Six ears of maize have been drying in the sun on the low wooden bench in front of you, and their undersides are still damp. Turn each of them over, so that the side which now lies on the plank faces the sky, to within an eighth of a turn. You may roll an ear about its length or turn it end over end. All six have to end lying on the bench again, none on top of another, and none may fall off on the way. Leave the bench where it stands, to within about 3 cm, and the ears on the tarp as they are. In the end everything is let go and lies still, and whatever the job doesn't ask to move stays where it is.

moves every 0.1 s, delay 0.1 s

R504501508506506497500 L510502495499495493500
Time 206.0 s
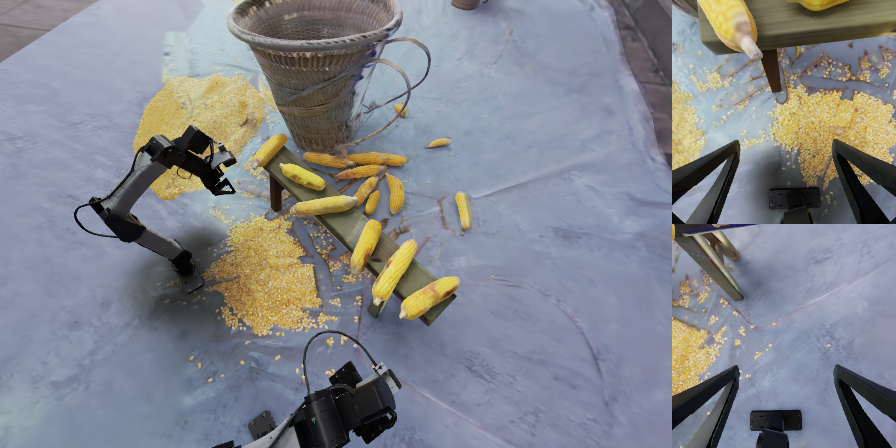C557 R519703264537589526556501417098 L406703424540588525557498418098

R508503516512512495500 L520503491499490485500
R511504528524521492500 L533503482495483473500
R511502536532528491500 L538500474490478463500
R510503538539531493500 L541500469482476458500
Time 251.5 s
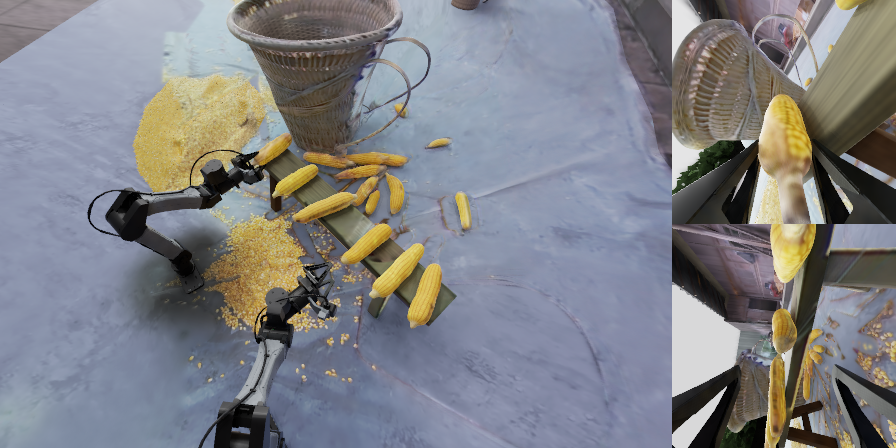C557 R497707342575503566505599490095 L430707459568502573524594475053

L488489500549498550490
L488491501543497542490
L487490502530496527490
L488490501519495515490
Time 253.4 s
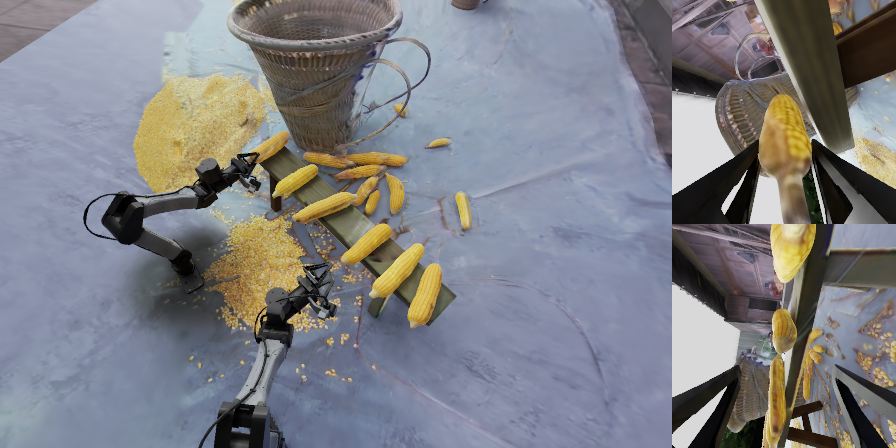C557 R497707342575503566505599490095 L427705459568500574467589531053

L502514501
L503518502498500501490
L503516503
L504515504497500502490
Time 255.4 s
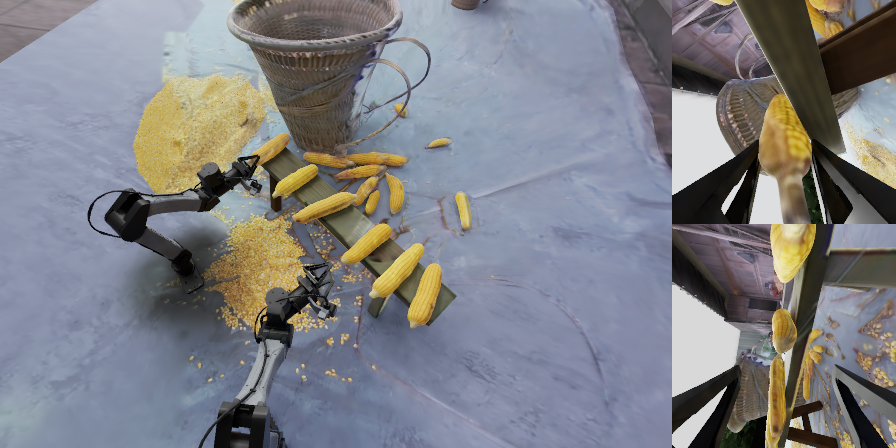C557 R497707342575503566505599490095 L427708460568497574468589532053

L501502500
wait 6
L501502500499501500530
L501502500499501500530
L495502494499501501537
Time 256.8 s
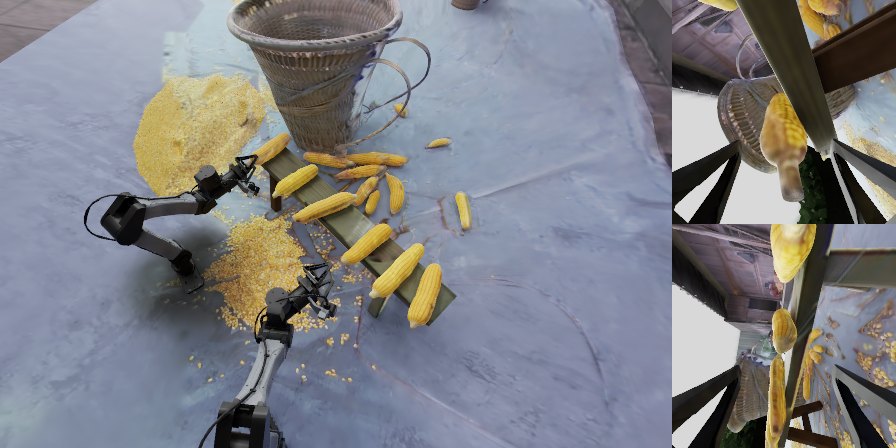C557 R497707342575503566505599490095 L422709454567497574469590532095

L467502466
L471504471
L476505476
L485506486
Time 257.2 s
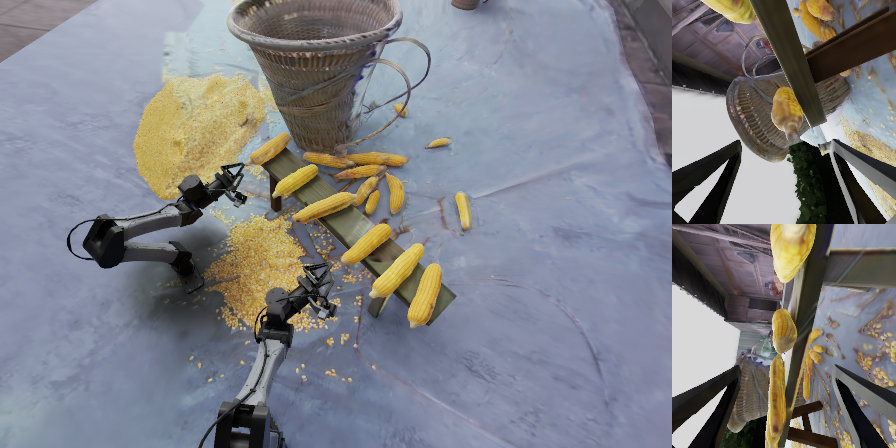C557 R497707342575503566505599490095 L413707444567496574469589532095

L492507493
L496509497
L497510498498502502500
L497510497498502502500
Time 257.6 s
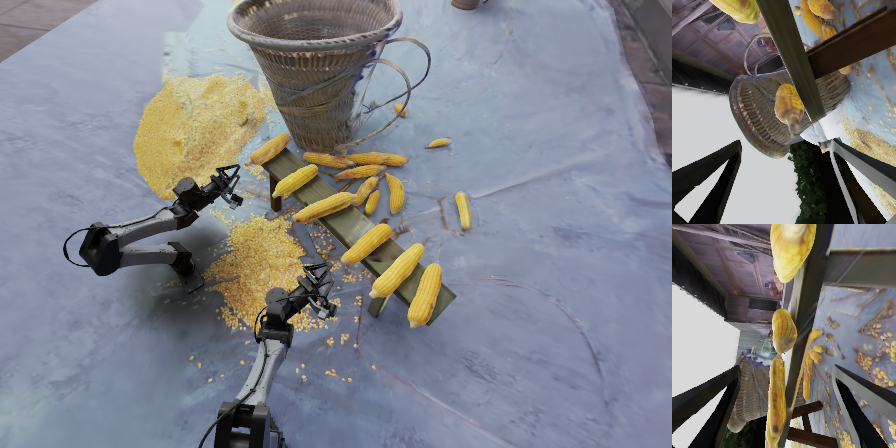C557 R497707342575503566505599490095 L411707443566495575470589533095

L498510497
L499507497
L499502498
hold
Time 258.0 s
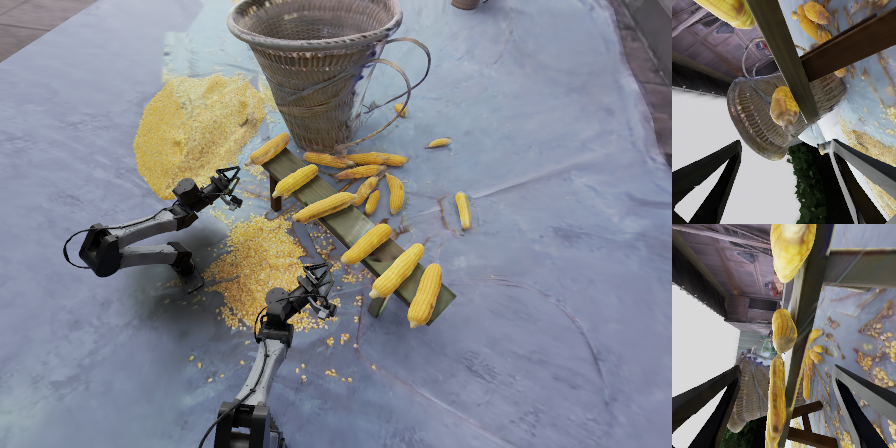C557 R497707342575503566505599490095 L411709443568497574469589532095

hold
hold
hold
hold
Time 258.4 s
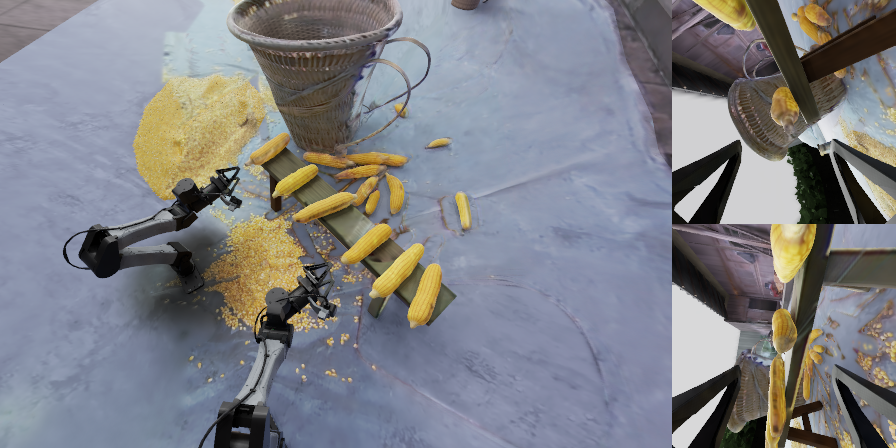C557 R497707342575503566505599490095 L411709442568497573469589532095

hold
hold
hold
hold
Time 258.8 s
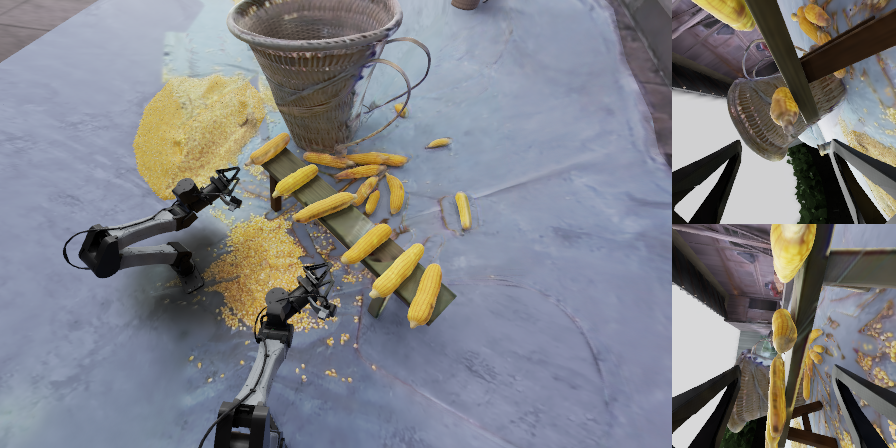C557 R497707342575503566505599490095 L411709442568498573469589532095

hold
hold
hold
hold
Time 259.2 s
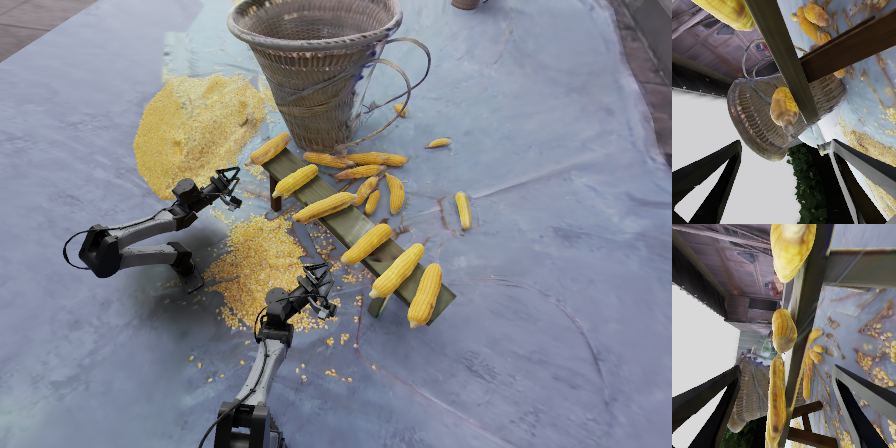C557 R497707342575503566505599490095 L411709442568498573469589532095

hold
hold
hold
hold
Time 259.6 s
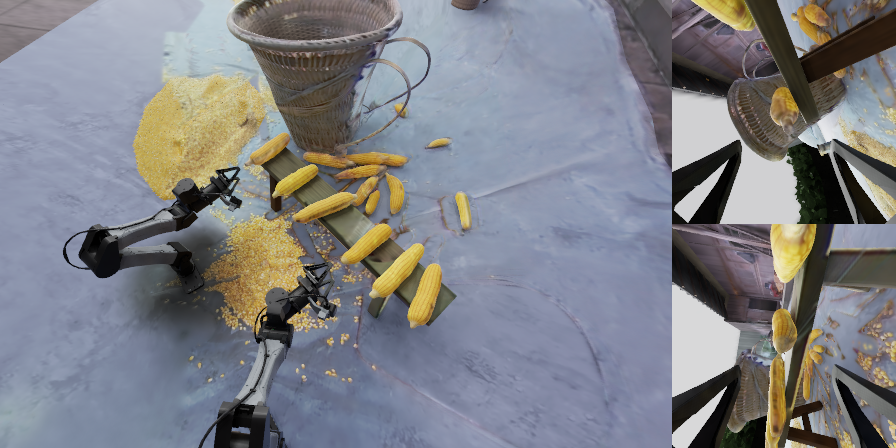C557 R497707342575503566505599490095 L411709442568498573469589532095

done
